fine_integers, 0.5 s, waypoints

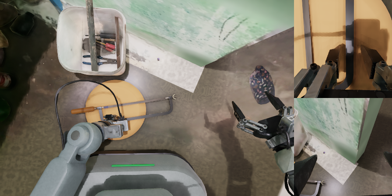R 299 -331 395, 78 22 -58, 28 -96 3, 101. L 182 67 64, 4 -26 -97, -99 -13 0, 31. Camera 296 1 879, -1 -8 -100, 1 -100 8
29920,-33126,39511,-26713,-4027,-13805,10140,18179,6721,6405,22258,-19438,2956,3137

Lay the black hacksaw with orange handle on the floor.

29920,-33126,39511,-26713,-4027,-13805,10140,18179,6721,4805,22350,-19284,2967,3020
